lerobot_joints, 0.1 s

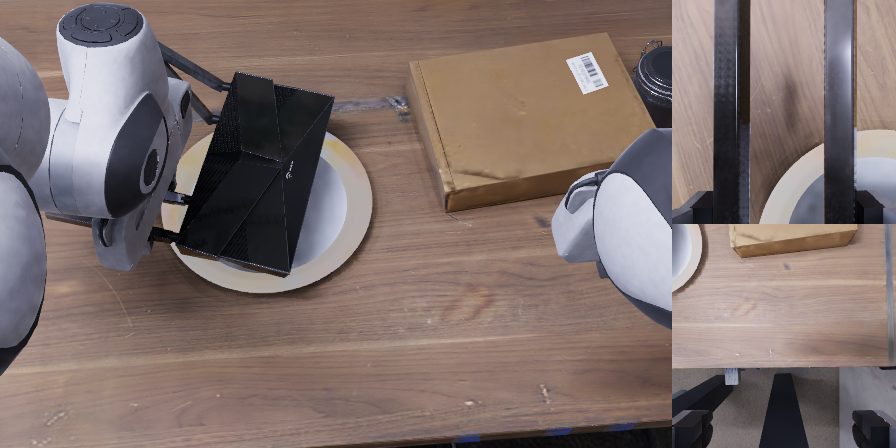R joints -1 -39 1 -159 0 121 46, 328 -252 307, 2 -1 -100, -2 -100 1, 78. L joints 4 23 -10 -126 9 148 -41, 549 194 101, -1 2 -100, 95 -30 -2, 67. Camera 20 40 879, 54 -5 -84, -9 -100 0
{"right_j1.pos": -0.9, "right_j2.pos": -39.3, "right_j3.pos": 0.8, "right_j4.pos": -159.5, "right_j5.pos": -0.2, "right_j6.pos": 121.0, "right_j7.pos": 46.0, "right_grip.pos": 100, "left_j1.pos": 4.3, "left_j2.pos": 23.0, "left_j3.pos": -10.1, "left_j4.pos": -126.1, "left_j5.pos": 9.5, "left_j6.pos": 147.9, "left_j7.pos": -40.6, "left_grip.pos": 85}

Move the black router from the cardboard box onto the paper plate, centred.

{"right_j1.pos": -0.9, "right_j2.pos": -39.3, "right_j3.pos": 0.8, "right_j4.pos": -159.5, "right_j5.pos": -0.2, "right_j6.pos": 121.0, "right_j7.pos": 46.0, "right_grip.pos": 100, "left_j1.pos": 3.9, "left_j2.pos": 24.1, "left_j3.pos": -9.6, "left_j4.pos": -125.1, "left_j5.pos": 9.9, "left_j6.pos": 148.5, "left_j7.pos": -40.7, "left_grip.pos": 33}
